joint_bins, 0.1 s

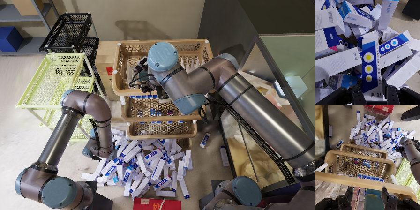R joints 127 -100 91 -102 -102 24, 356 -24 449, 40 4 -92, -19 98 -4, 63. L joints 74 -10 119 -195 -99 -47, 383 369 -387, -11 -13 -99, -53 84 -5, 43. Camera -114 -22 1028, 56 0 -83, -1 -100 -1

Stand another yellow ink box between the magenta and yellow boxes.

128 128 128 128 128 128 183 129 127 131 127 128 129 9
